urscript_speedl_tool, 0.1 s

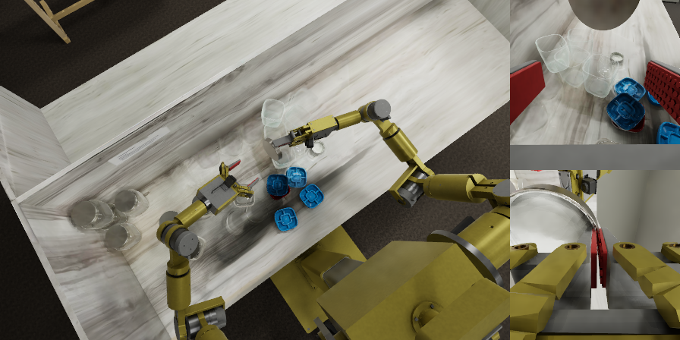R 73 933 296, -92 -13 -36, 11 -99 9, 2. L -24 1001 219, 63 48 61, 71 -3 -71, 82. Camera 1257, 0 98 22, 100 0 0

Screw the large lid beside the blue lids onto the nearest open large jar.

speedl(in_tool([0.002, 0.002, 0.005, 0.00, 0.00, 0.00]), a=5) # right
rq_move(255) # right
speedl(in_tool([0.259, 0.020, 0.079, -0.36, 1.19, 0.29]), a=5) # left
rq_move(0) # left
